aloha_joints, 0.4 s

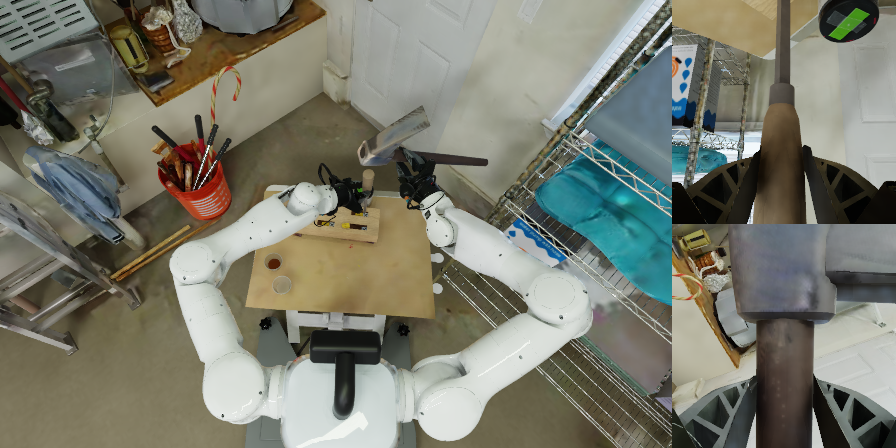R joints 38 -41 -60 -102 39 -5 -33, 624 -155 388, 89 46 4, 12 -31 94, 32. L joints 5 -57 5 -83 93 -19 4, 593 -75 244, 51 -73 -46, 81 58 -2, 30. Camera -31 25 1220, 45 -1 -89, 3 -100 2
[0.092, -0.998, 0.084, -1.441, 1.631, -0.337, 0.074, 0.37, 0.665, -0.711, -1.047, -1.776, 0.676, -0.086, -0.579, 0.40]

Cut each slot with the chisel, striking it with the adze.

[0.109, -1.033, 0.064, -1.405, 1.646, -0.341, 0.081, 0.00, 0.667, -0.709, -1.047, -1.777, 0.681, -0.084, -0.577, 0.00]
